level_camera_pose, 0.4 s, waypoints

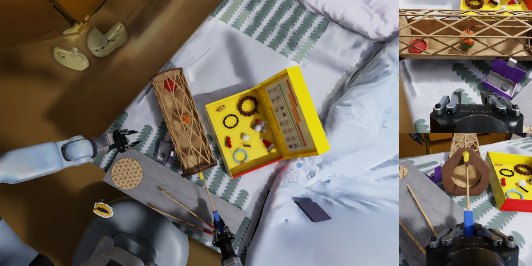R 74 1345 -280, -23 63 74, 94 -4 33, 18. L -254 1335 54, 55 81 20, 35 -1 -94, 37. Camera 1460, 0 100 5, 100 0 0
R518836180477563574594496533018 L436834264555581520535499406037

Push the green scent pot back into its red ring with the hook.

R508837208476562575594496533000 L435834266554582520534500406035
